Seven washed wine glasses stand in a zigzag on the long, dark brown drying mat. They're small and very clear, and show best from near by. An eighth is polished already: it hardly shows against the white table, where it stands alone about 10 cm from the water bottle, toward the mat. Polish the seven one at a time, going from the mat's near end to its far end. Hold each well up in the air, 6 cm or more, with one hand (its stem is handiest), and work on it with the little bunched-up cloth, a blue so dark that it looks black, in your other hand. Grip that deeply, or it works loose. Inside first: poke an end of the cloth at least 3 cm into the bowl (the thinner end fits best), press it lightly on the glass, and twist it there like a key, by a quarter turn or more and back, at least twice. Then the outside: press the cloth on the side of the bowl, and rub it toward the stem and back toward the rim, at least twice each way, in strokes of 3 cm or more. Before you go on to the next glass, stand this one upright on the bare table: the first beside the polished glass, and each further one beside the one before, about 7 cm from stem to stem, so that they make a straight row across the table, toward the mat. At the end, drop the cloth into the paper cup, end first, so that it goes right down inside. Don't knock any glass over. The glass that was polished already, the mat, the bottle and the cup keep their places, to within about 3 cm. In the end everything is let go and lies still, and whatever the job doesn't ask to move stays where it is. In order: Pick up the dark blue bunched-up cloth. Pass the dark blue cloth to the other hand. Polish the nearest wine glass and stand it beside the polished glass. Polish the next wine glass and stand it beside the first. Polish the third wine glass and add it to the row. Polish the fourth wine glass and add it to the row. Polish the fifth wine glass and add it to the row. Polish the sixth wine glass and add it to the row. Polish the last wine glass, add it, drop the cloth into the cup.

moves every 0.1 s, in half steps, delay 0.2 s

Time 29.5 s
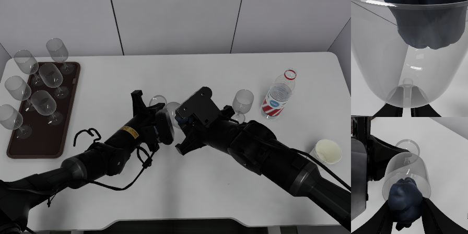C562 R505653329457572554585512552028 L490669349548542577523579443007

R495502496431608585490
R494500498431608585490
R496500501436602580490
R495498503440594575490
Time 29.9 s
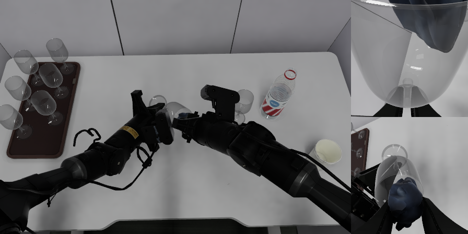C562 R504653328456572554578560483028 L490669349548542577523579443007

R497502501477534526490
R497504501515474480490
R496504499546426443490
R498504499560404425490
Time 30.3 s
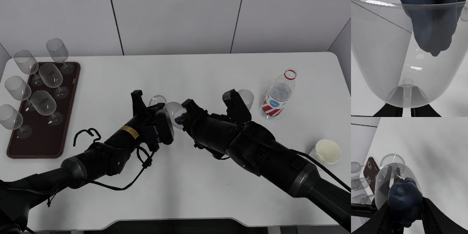C562 R504653328456572554555569453028 L490669349548542577523579443007

R500506500565396416490
R499504502567392415490
R501504503568390413490
R501504503568390413490
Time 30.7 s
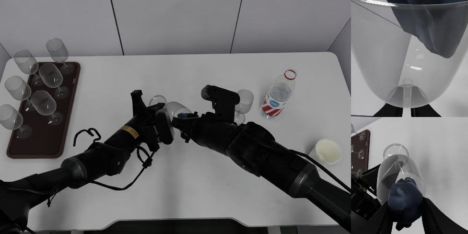C562 R504653328456572554589542516028 L490669349548542577524579443007

R503504503564398420490
R503502503558406424490
R501504503537438451490
R502504501519468475490
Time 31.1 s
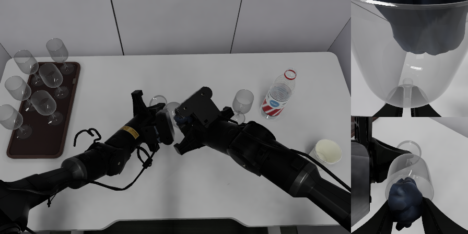C562 R505653329456572554568487572028 L490669349548542577523579443007

R500504500505490491490
hold
R500504500
hold
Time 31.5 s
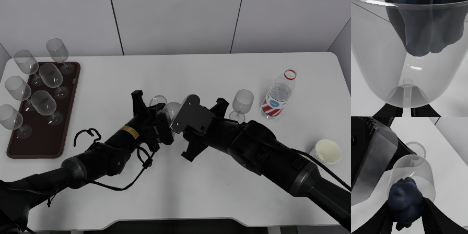C562 R505653329457572554556474579028 L490669349548542577523579443007

hold
R504482495
R507462490
R517446480 L500500500501498498494
R522436469 L500500500499498496494
R519436468 L500502500497498489494
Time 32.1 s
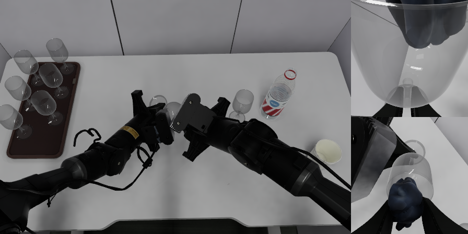C562 R506650328459574553555475579028 L490669349548541578524579443007

R516440469 L501504498493498481494
R506456475 L499506496488496465494
R496462480504500506490 L502514492484494453494
R486460491507500511490 L505524485480496445494
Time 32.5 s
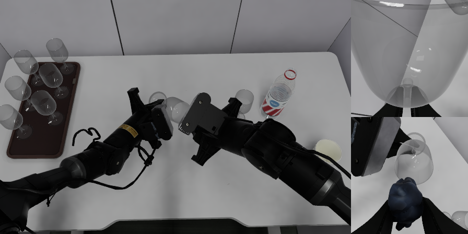C562 R511645322461577551555475580028 L490666351549535580538574444007

R483458501509500511490 L509528484480496443494
R481464515511500512490 L509534486481498454494
R478472522511500510490 L509536486483500467494
R472478529511500510490 L506536487488502486494
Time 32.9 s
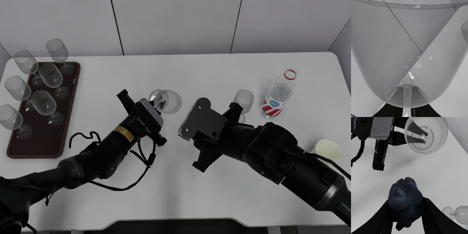C562 R510644320461578550555476580028 L490664351555521581565550443007

R467482536511500510490 L507538485492504499494
R462478538511500512490 L507540485493506508494
R460474540511500512490 L507540485494506513494
R469470532511500512490 L507540485494506513494
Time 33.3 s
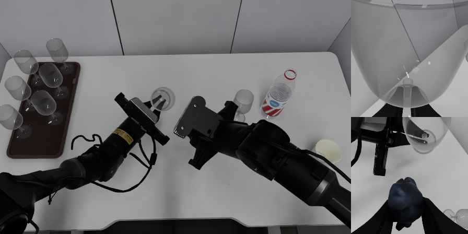C562 R508647322461578549554476581028 L490663351555517582571541443007

R477468524511500512490 L507540485494506513494
R484466518511500512490 L506534487494506511494
R484466516511500512490 L505524491495504509494
R486466517511500512490 L504514495496502505494
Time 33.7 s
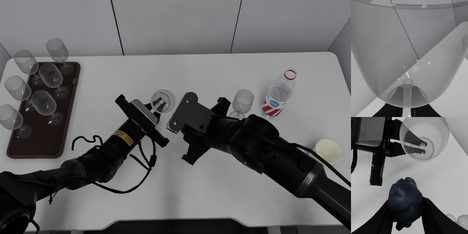C562 R505647324461578549554476581028 L490666350556520581569542442007

R486466517511500512490 L501508496
R489472513510500509490 L503504499
R493482508506500506490
R497490503
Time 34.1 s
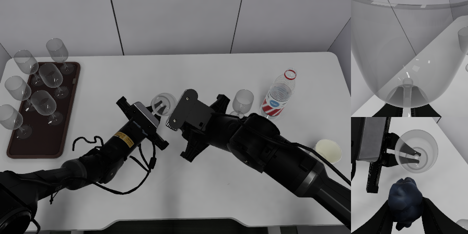C562 R504644326458575552555475580028 L490668350556522580568543441007

R499494502
R499494502
R499494502
R499494502
R499496502
R499496502
R499496502
hold
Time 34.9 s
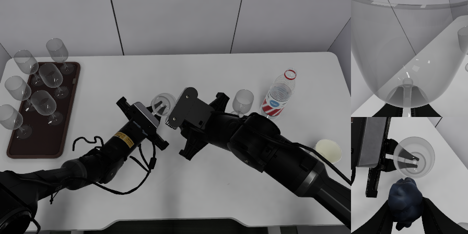C562 R504644326458574552555475580028 L490668350556522580568543440007

R500508506
R499518510
R499534516
R497550522
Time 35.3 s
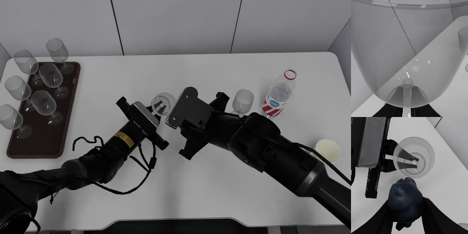C562 R504644327457574553555475579028 L490668350555523580569542441007

R493556527 L503496499
R488562525 L501496498
R486552518 L501496498
R487544513 L501496498
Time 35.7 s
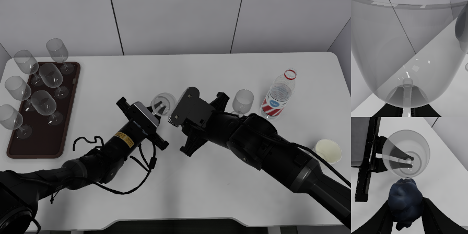C562 R504651331458572554557475578028 L490669350555523580568542440007

R487516502 L501496498
R489492494 L501496498
R493472483
R496456473
